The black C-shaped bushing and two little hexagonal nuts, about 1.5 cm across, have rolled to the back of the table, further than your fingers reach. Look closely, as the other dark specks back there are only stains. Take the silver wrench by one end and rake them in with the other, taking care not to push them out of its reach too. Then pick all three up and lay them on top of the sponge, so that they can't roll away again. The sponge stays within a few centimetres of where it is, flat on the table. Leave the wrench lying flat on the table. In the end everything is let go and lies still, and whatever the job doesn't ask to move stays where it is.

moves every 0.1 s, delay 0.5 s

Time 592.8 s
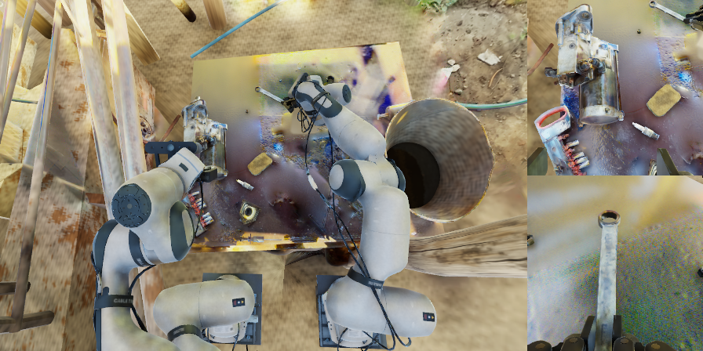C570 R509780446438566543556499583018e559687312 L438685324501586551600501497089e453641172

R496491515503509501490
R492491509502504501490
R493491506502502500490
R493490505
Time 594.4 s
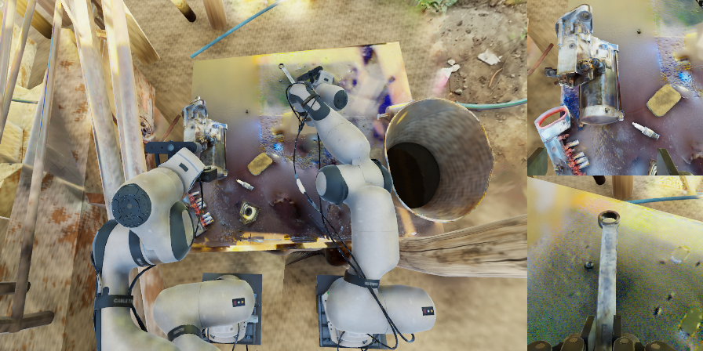C570 R523776461462564567587499550018e552692312 L438685324501586551600501497089e453641172

R504515494495501498490e490504499
R503518493493500497490e484506498
R498515495492500497490e479508497
R493505499494500497490e476509497
R487496502496499497490e477509496
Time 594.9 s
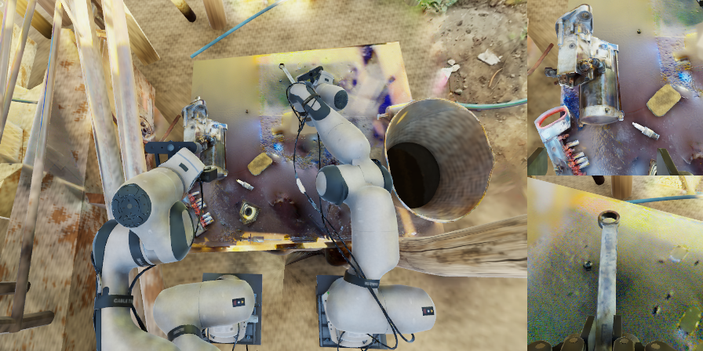C570 R524776461463564567587500549018e552692312 L438685324501586551600501497089e453641172

R484492504497498498490e480510496
R485494503498498499490e486510497
R490500502e493510498
R494506500
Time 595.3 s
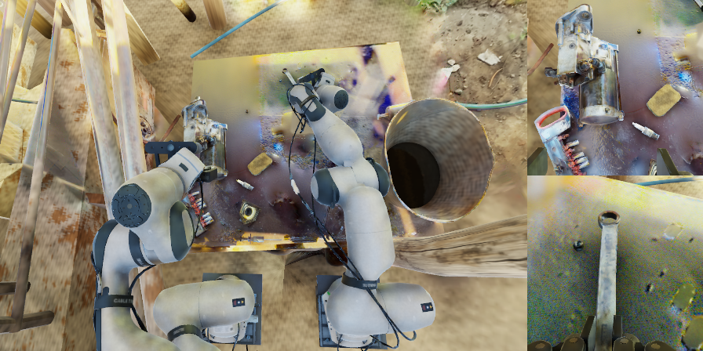C570 R527781459466570563588501547018e548693312 L438685324501586551600501497089e453641172

R497510499
R499511499
R498510500
R497509500
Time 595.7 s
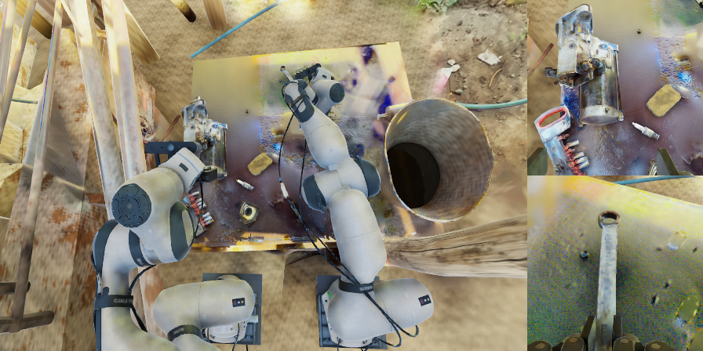C570 R524777460468572562589499547018e542693311 L438685324501586551600501497089e453641172

R498507500
R499505501
R500502501
hold
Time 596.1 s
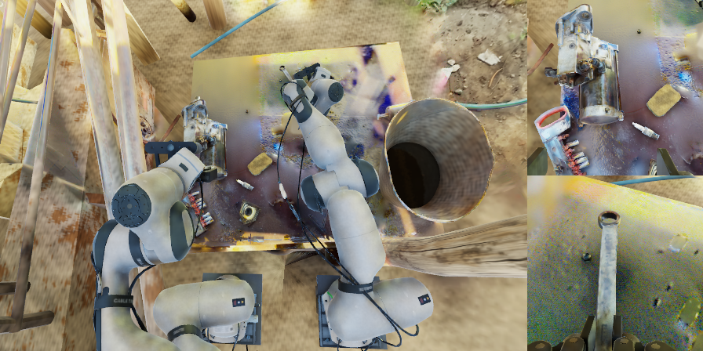C570 R523777460468572562588499547018e541693311 L438685324501586551600501497089e453641172

R501498501
R501498500
hold
hold
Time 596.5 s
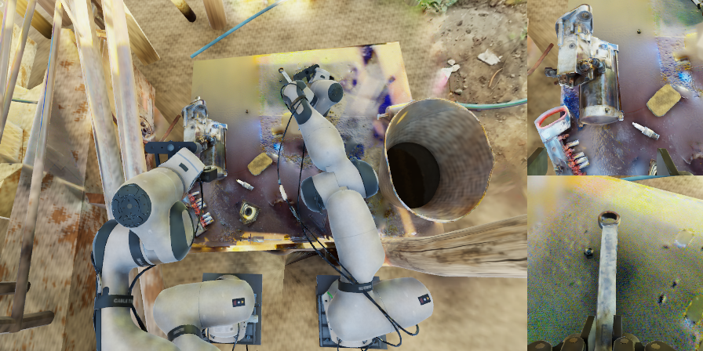C570 R522779460467572561588500548018e541695311 L438685324501586551600501497089e453641172

hold
hold
hold
R500505499
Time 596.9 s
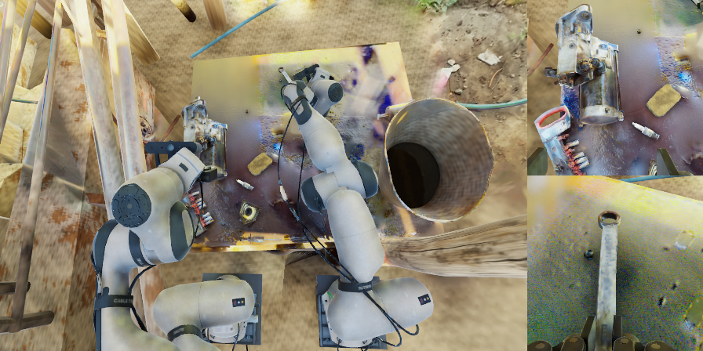C570 R522779460467572561588500548018e542696311 L438685324501586551600501497089e453641172

R499510499
R500514499497500499490
R500517500496500498490
R500514502497500497490
R500511503499500497490
R495508500499496497490
R490505497499491497490
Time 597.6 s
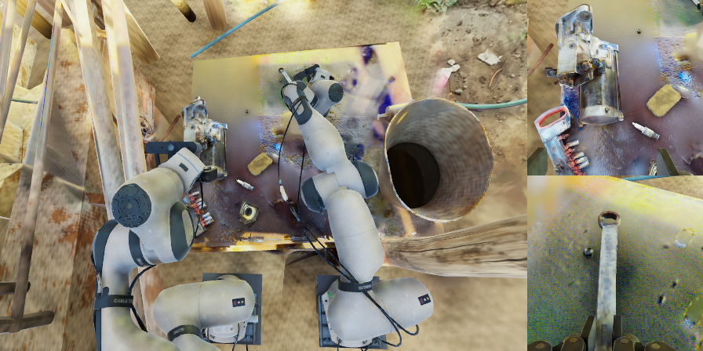C570 R523780460467572560588501548018e542697311 L438685324501586551600501497089e453641172

R488504491499483497490
R489504487499476497490
R490503481500470497490
R491502476501466498490
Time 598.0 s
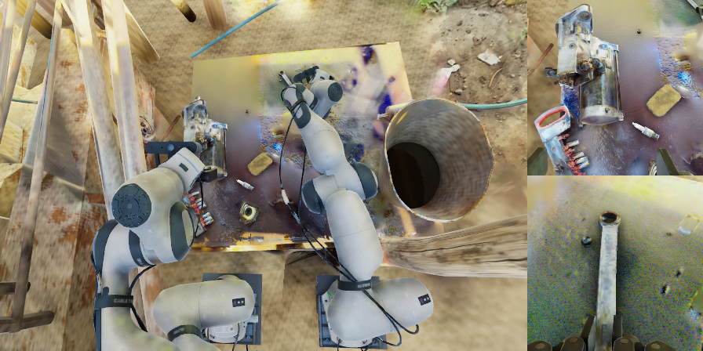C570 R523783459467575558588502548018e543700311 L438685324501586551600501497089e453641172

R491501469501464498490
R489501463501462498490
R489501457501462498490
R489500453501462499490
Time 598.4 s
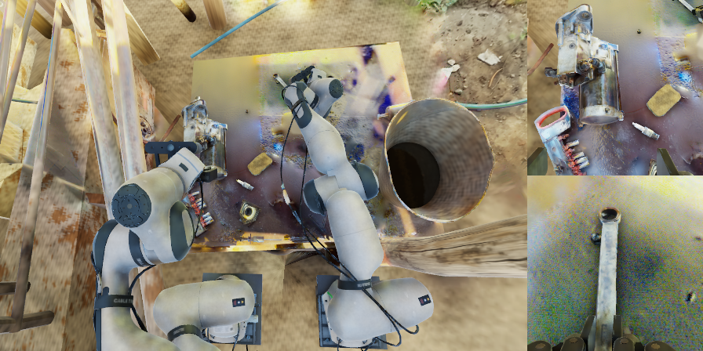C570 R518784457460576551580502560019e544701311 L438685324501586551600501497089e453641172

R493501450501463499490
R496500448501464499490
R499500455500471499490
R500500463500477499490
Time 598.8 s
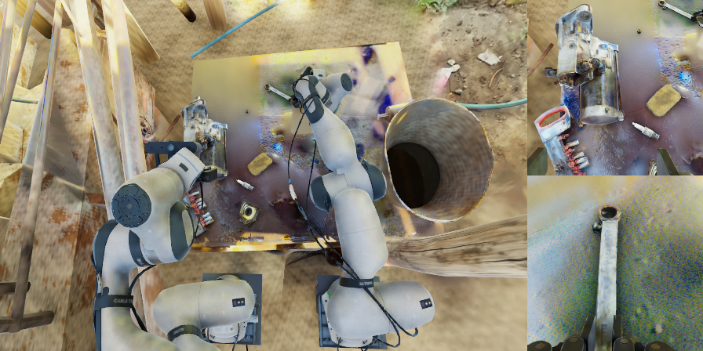C570 R516784448446577534554501584018e549700311 L438685324501586551600501497089e453641172

R500493475501488502490
R501485484501497505490
R507475491502508508490
R513467497503517510490
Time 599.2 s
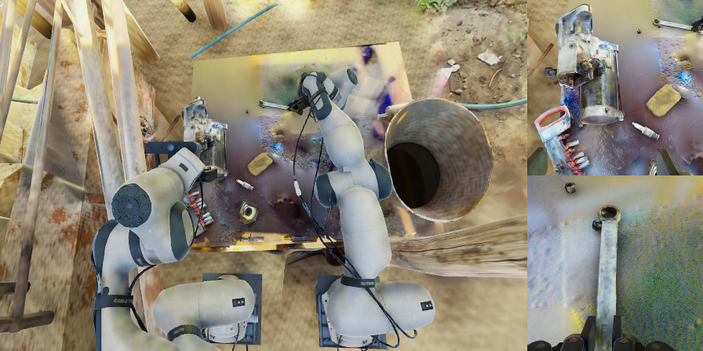C570 R514784436437577514522500598019e552698312 L438685324501586551600501497089e453641172

R525470503505525507490
R533476503505530502490
R540484503505533498490
R543488501505534495490
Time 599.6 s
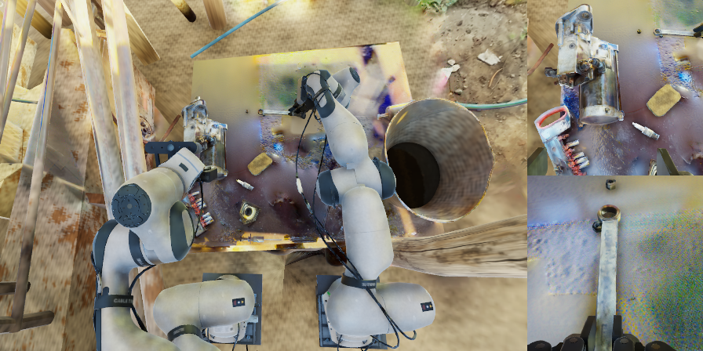C570 R514783431435575507512500599019e554693312 L438685324501586551600501497089e453641172

R546491502504534494490
R548492503504534493490
R553493507504534493490
R557494511504535494490
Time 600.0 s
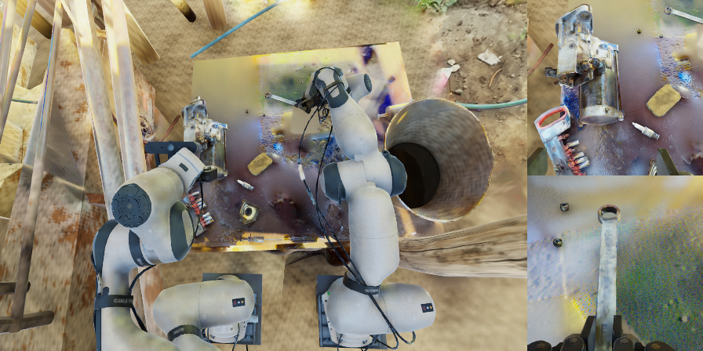C570 R523775438434569529538496593019e554679311 L438685324501586551600501497089e453641172

R564496517503535494490
R570498522503535495490
R572501528503530495490
R573504534503526495490
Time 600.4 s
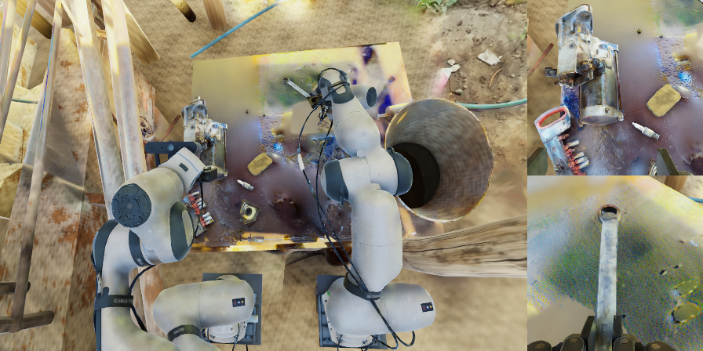C570 R539772444452569555568490572019e553670309 L438685324501586551600501497089e453641172

R559507531503519495490
R545508528503513495490
R523506520503508495490
R510503514503504496490
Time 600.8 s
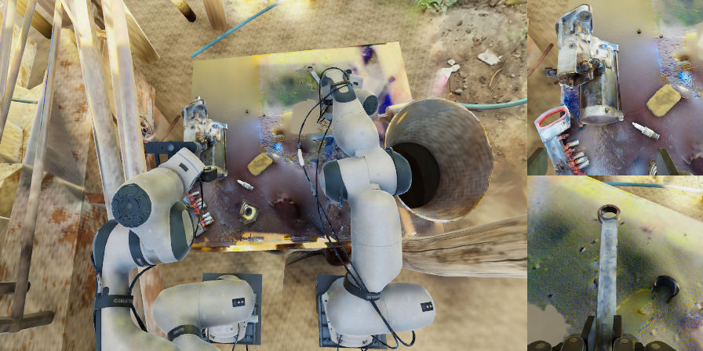C570 R559770450477568570588485544019e553671309 L438685324501586551600501497089e453641172

R503500509502503496490
R501499506502502496490
R503498504501502496490
R503499503501502496490
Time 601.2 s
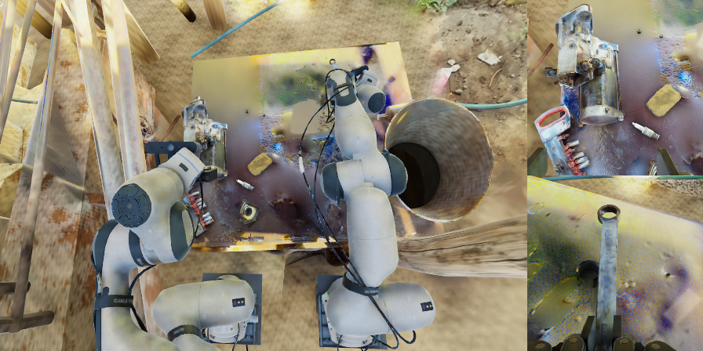C570 R578771456491568573595483527019e554680311 L438685324501586551600501497089e453641172

R502501502501502496490
hold
hold
hold
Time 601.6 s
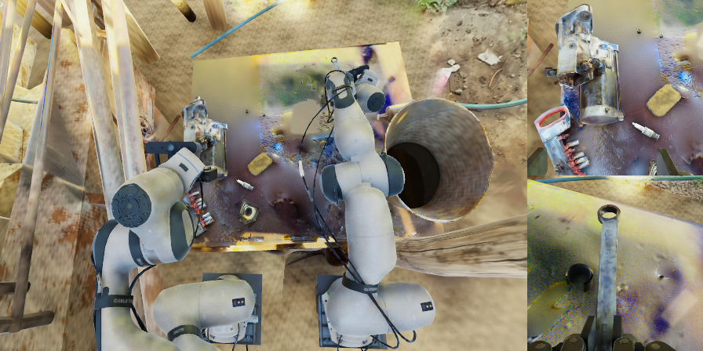C570 R578772458493567574595483525019e554684312 L438685324501586551600501497089e453641172

R502499500
R502498500
R501498500
hold
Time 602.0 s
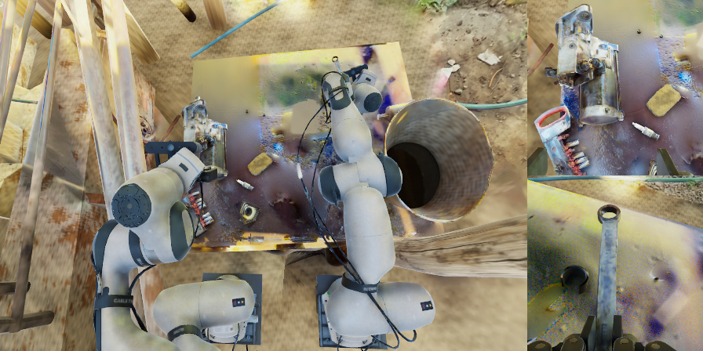C570 R579772459496566575595479523019e553686312 L438685324501586551600501497089e453641172

hold
hold
R500506499496500500490
R500512499493501499490
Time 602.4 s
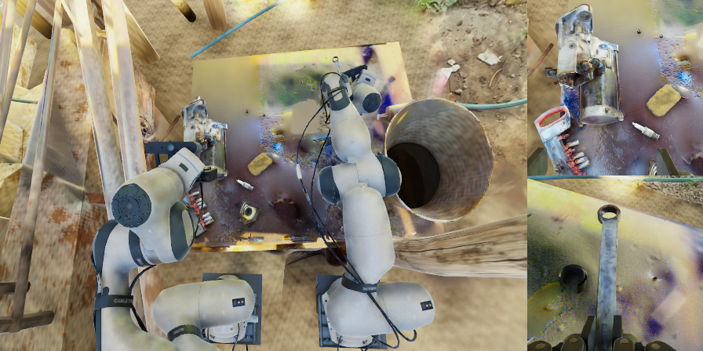C570 R579772459497566575595478523019e553686312 L438685324501586551600501497089e453641172

R500521499490501498490
R498527500488502498490
R496530500490501498490
R497530501493501499490
R498523502496500499490
R500517502
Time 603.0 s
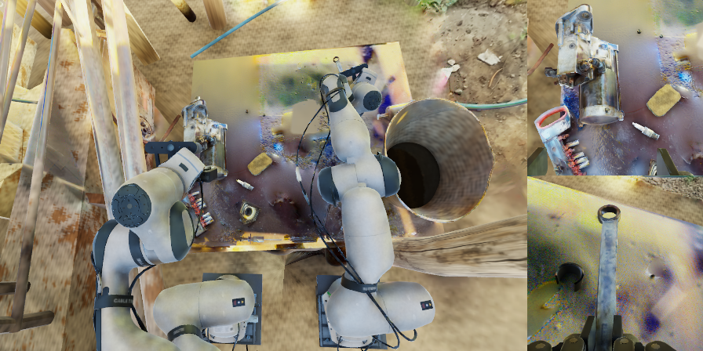C570 R580772459498569573595479523019e553687312 L438685324501586551600501497089e453641172

R495508501499496497490
R490503500500492494490
R487500499501486493490
R487499498501481491490
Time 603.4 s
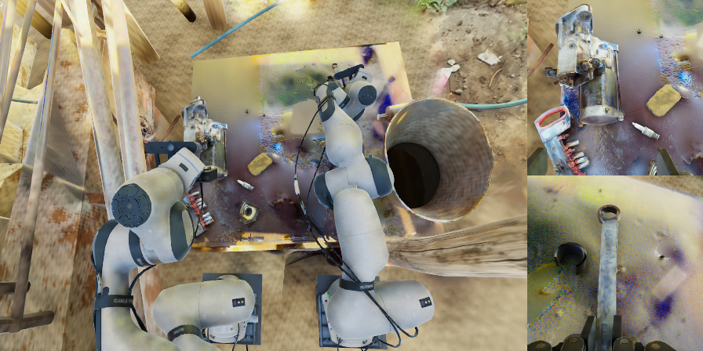C570 R579780459501575566595479523019e551693312 L438685324501586551600501497089e453641172

R489498497502476494490
R490497495501473497490
R485496486501477500490
R478497477500482502490
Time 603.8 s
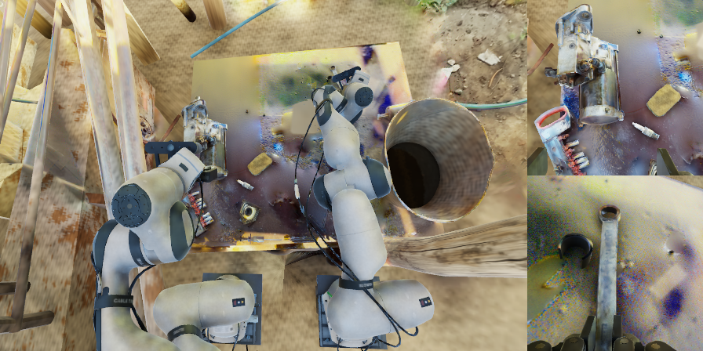C570 R578783459502576565594476526019e551697312 L438685324501586551600501497089e453641172

R465497464499486502490
R453497454498488502490
R447497444498490501490
R446497438497490501490
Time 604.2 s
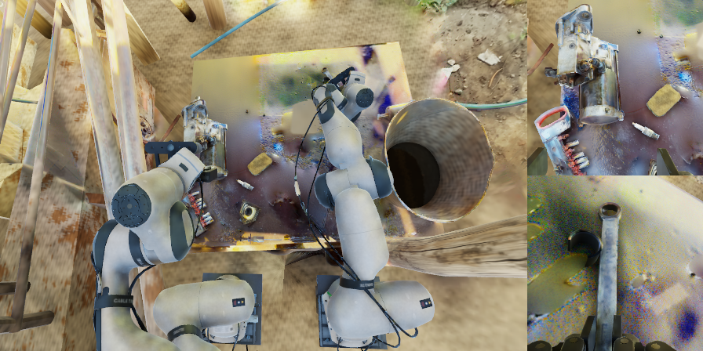C570 R575783459495575566584467543018e552695312 L438685324501586551600501497089e453641172

R447497432497490500490
R449497429496490500490
R451497428497490500490
R453497427497489500490
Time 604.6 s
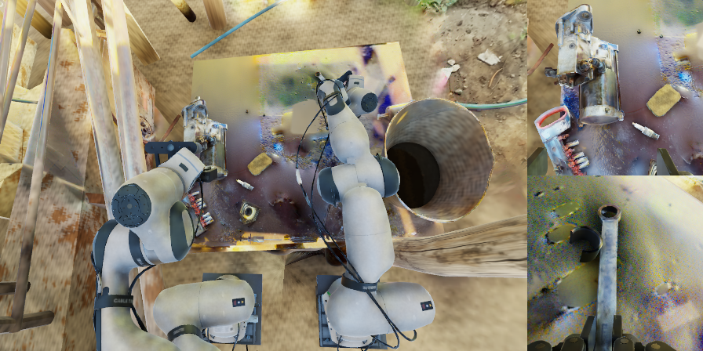C570 R568783454486573567579467553018e553687312 L438685324501586551600501497089e453641172

R455496427497489500490
R456496427497489499490
R457496427498489499490
R458496427498488499490
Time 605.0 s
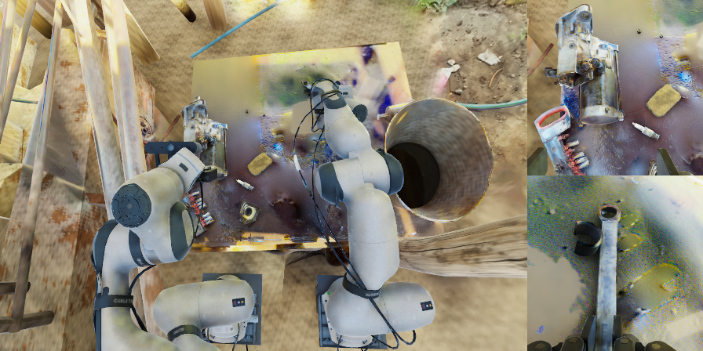C570 R554783442481573566576468557019e550673309 L438685324501586551600501497089e453641172

R463495434499489499490
R467495442499490499490e474463474
R478495456498495502490e474471478
R488494468497500503490
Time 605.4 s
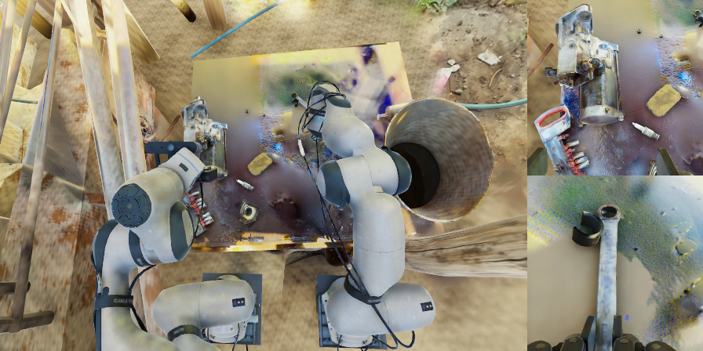C570 R542783427476574563572469563019e549662306 L438685324501586551600501497089e453641172

R496494475495509508490
R502494480493516512490
R508494482491521516490e503485491
R512494482490525517490e506486492
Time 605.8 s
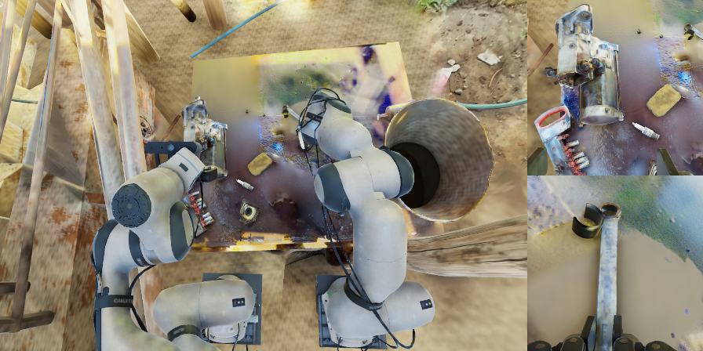C570 R533783413473575561567469568019e546654301 L438685324501586551600501497089e453641172

R512495481491524516490
R510496481492522515490
R506498482494516511490
R502500484496511508490
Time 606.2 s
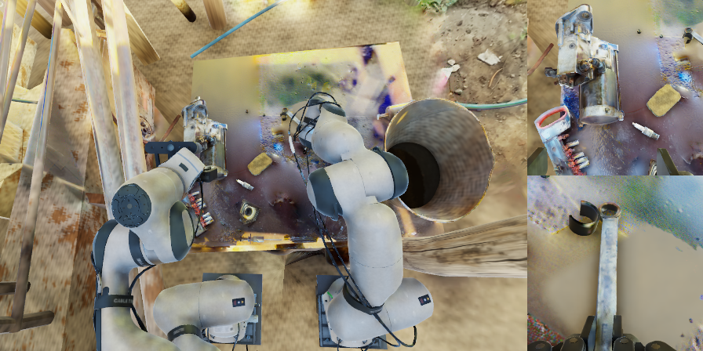C570 R532784409474576559575477562019e542652299 L438685324501586551600501497089e453641172

R499500484497506505490
R497501484498503503490
R496501484
R496501484
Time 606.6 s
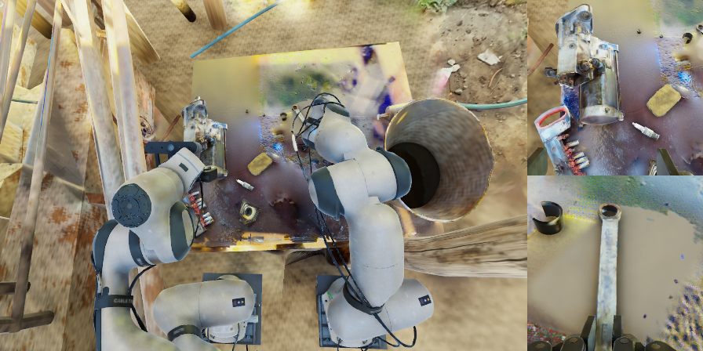C570 R537784407476577559590494544019e543651299 L438685324501586551600501497089e453641172

R495501484
R495501484
R496501485
R497501488
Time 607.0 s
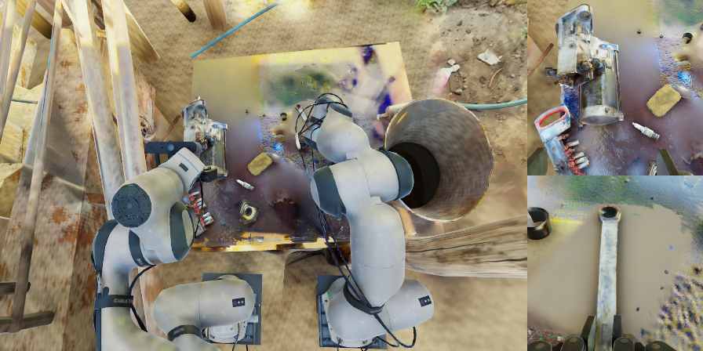C570 R538784407477577560593499538019e544651299 L438685324501586551600501497089e453641172

R499501493
R500501497
hold
hold
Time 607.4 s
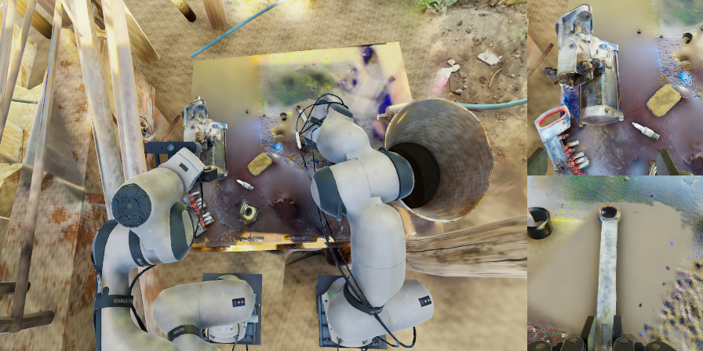C570 R537784406477577560593500536019e544650299 L438685324501586551600501497089e453641172

R500500502
R501500502
R501500502
R501500502
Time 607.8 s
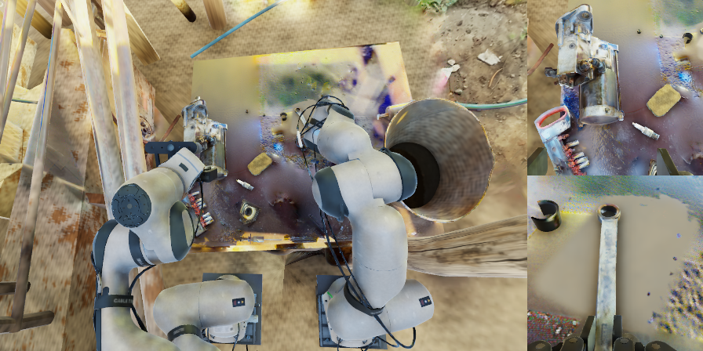C570 R537784403476577559593501537019e544648298 L438685324501586551600501497089e453641172

R500500502
R500500502
R500500502
R500500502500500500516 L504507509499500500460
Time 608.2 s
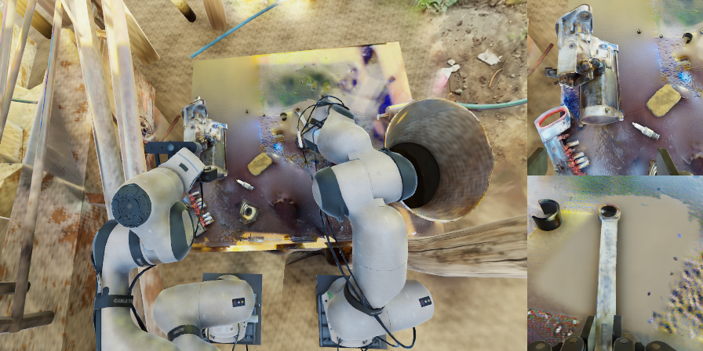C570 R537784403476577559593500537019e544648298 L438685324501586551600501497089e453641172

R500500502500500500516 L508513518498500500460
R500500502500500500516 L517527538495500500460
R500500502500500500509 L525540555493499499460
R499489502 L531551569490499499469
R499479502 L534557577488499498480
R510460511500503500500 L535558583487499498490
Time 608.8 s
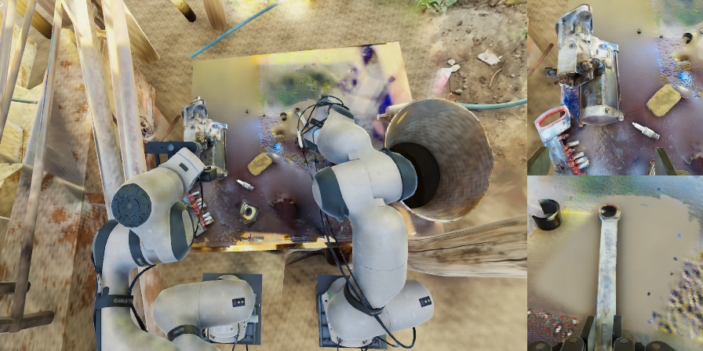C570 R537784403476577559593500538019e544648298 L438685324501586551600501497087e453640172

R520444519500507500500 L535559586487499498500
R534444530499511500500 L535559587487498498500
R542450537499514501500 L534559587488498498500
R544463539499514501500 L532560587488498499500
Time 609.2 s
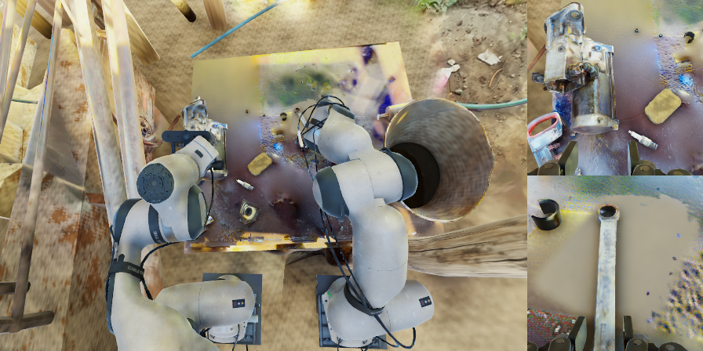C570 R537784403476577559593500538035e545648297 L444695336500588548600502497040e451628186

R542473538499515501500 L529560587489498499500
R541478538499515501500 L527560587490498499500
R541480540499515501500 L526560587490498499500
R536483538499514501500 L526561586490498500500
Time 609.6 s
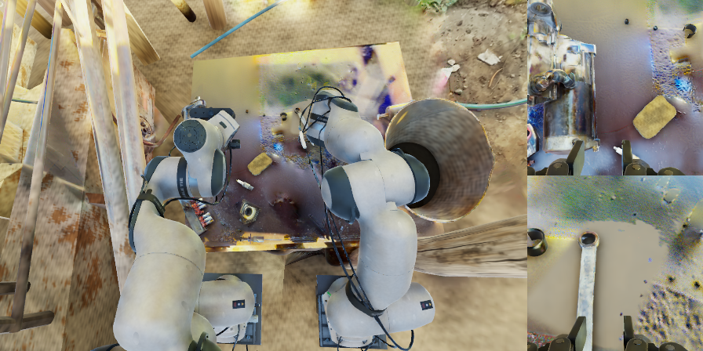C570 R543772409480578559594499534035e549644295 L454710356500593537600501497035e451614219

R528487535498512501500 L527562584490498500500
R513493525498508501500 L528562582489498500500
R502498517499504501500 L528562580489499500500
R496501510 L525559577489499501500
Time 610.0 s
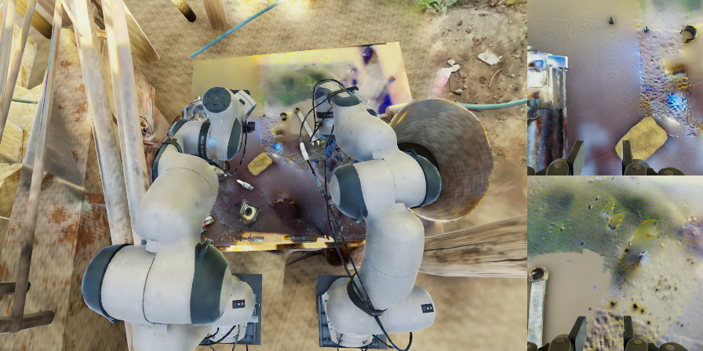C570 R558762419487578561598499521035e553643295 L464727377501596527600500498035e450614253

R495502507 L521556574490498501500
R496501506 L518550568492498502500
R496500506 L516545563493498502500
R496500505 L513543554494499502500
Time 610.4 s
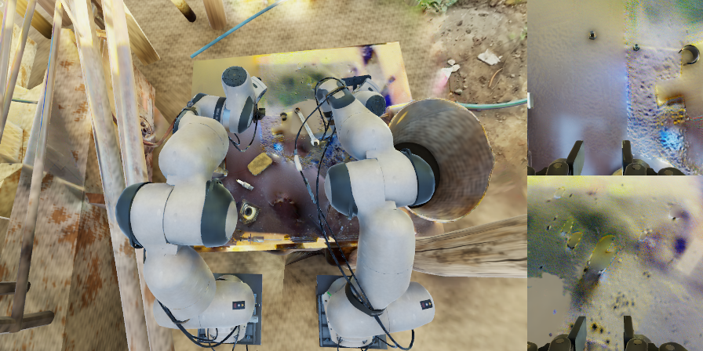C570 R569757427494579562599499511035e551645297 L472744399502598518600498499035e451627281

R497501503 L510543547495499502500
R498501502 L506541535497499502500
L502539526
L499527517
